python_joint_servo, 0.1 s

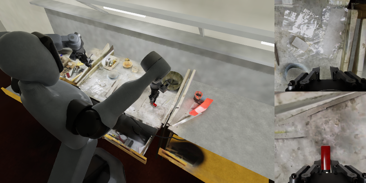R joints -126 -70 51 80 -103 23 34, 532 -236 29, 0 0 -100, -98 22 0, 20. L joints 121 21 -87 -110 22 -37 64, 482 333 179, 29 7 -95, -17 99 2, 22. Camera -191 -534 1009, 57 35 -74, 52 -85 0
right.servo_j([-2.196, -1.222, 0.885, 1.402, -1.800, 0.393, 0.598])
right.gripper.move(0.020)
left.servo_j([2.108, 0.364, -1.512, -1.913, 0.390, -0.646, 1.123])
left.gripper.move(0.022)

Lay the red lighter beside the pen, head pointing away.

right.servo_j([-2.138, -1.215, 0.880, 1.427, -1.803, 0.405, 0.628])
right.gripper.move(0.000)
left.gripper.move(0.024)
